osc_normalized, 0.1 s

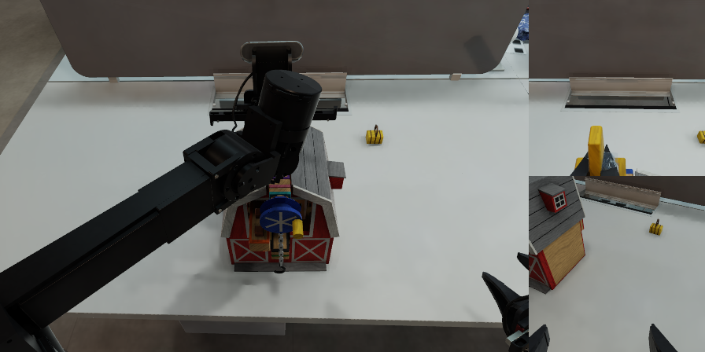R 240 -302 214, 84 44 -31, 46 -89 0, 60. L 480 9 322, 96 1 -28, 1 -100 -1, 6. Camera -1 -1 701, 64 4 -77, 2 -100 -3

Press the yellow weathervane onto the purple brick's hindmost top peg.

[0.000, 0.000, 0.000, 0.000, 0.000, 0.000, -0.36, 0.003, -0.011, -0.013, 0.000, 0.000, 0.000, 1.00]
